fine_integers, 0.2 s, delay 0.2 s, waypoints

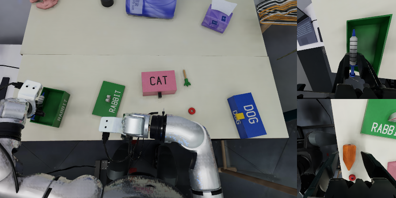R 192 114 61, -3 20 -98, 99 11 -1, 55. L 209 457 78, 25 25 -93, 0 -97 -26, 16. Camera 146 34 691, 27 2 -96, 19 -98 3
19168,11378,6111,-19883,-22154,-2014,5485,20948,45672,7777,-28587,440,-3699,1613

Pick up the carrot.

19073,11412,4595,-19907,-22080,-1990,5550,20950,45668,6275,-28584,485,-3695,0
